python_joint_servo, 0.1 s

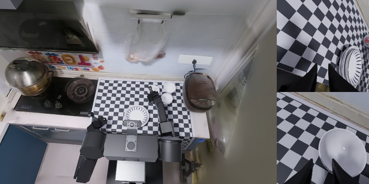R joints -23 7 14 -80 -7 16 50, 564 -111 88, 72 28 -64, 46 -88 14, 33. L joints -19 -19 3 135 48 47 -61, 278 254 125, 65 -23 -72, 41 -70 59, 19. Camera -192 -45 1345, 52 3 -85, 6 -100 0
right.servo_j([-0.404, 0.127, 0.240, -1.404, -0.123, 0.278, 0.871])
right.gripper.move(0.033)
left.servo_j([-0.333, -0.328, 0.046, 2.357, 0.845, 0.822, -1.065])
left.gripper.move(0.019)

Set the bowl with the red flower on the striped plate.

right.servo_j([-0.409, 0.118, 0.245, -1.404, -0.117, 0.273, 0.865])
left.servo_j([-0.338, -0.322, 0.044, 2.362, 0.846, 0.821, -1.065])
left.gripper.move(0.020)
